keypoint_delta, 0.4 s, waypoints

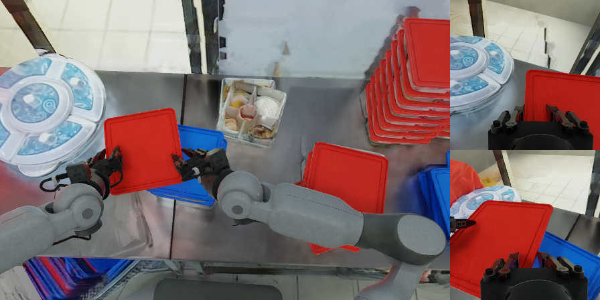R -126 969 422, -53 62 57, 81 18 56, 33. L -308 970 434, -5 64 77, 97 -16 20, 38. Camera 1261, 0 91 41, 100 0 0

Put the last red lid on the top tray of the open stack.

R509499506507505502500505495 L522503515505498498513497505
